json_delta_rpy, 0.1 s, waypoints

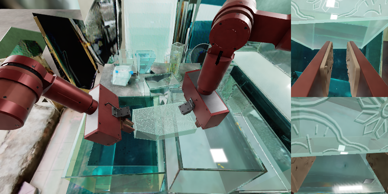R 597 -161 329, 16 -7 -98, 96 23 14, 54. L 563 45 323, 17 -54 -82, -98 -19 -9, 13. Base. Head 0 44. Camera 317 -3 688, 72 -1 -69, 0 -100 1

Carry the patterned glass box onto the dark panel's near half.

{"right": {"position": {"x": 0.1, "y": 25.0, "z": 0.0}, "grip": 0.72}, "left": {"position": {"x": 0.1, "y": 25.0, "z": 0.0}, "grip": 0.15}, "base": {"forward": 0.0, "left": -0.1, "turn_left": 0.0}}
